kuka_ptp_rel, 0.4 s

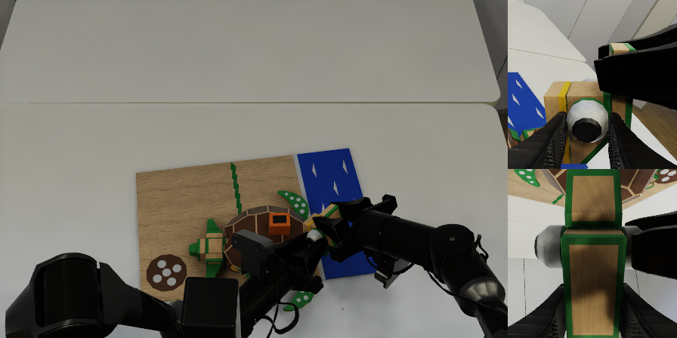R joints 10 69 -37 76 38 89, 277 -124 226, 52 69 -50, -76 64 10, 31. L joints -75 107 -47 -42 -57 -5, 248 -98 190, 77 -63 -10, -52 -71 47, 27. Camera -239 -34 1082, 58 3 -82, 6 -100 0

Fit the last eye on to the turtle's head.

R: PTP_REL {A1 0.46, A2 -0.14, A3 0.12, A4 0.12, A5 -0.24, A6 -0.09}
R: GRIP(0.0)
L: PTP_REL {A1 0.45, A2 0.03, A3 -0.15, A4 1.00, A5 -0.68, A6 -0.66}
L: GRIP(0.0)
